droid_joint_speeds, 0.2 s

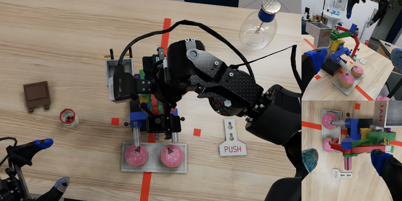R joints 75 27 -78 94 78 36 -80, 273 1 237, -3 27 -96, 98 19 2, 74. L joints 35 -58 28 82 -22 -33 -78, 148 168 214, 65 -73 21, -75 -57 33, 91. Camera 60 -25 895, 32 4 -95, 12 -99 0

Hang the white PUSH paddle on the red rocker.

[-0.15, 0.60, 0.16, 0.35, -0.08, -0.15, 0.24, 0.00, 0.00, 0.00, 0.00, 0.00, 0.00, 0.00, 0.00, 0.00]
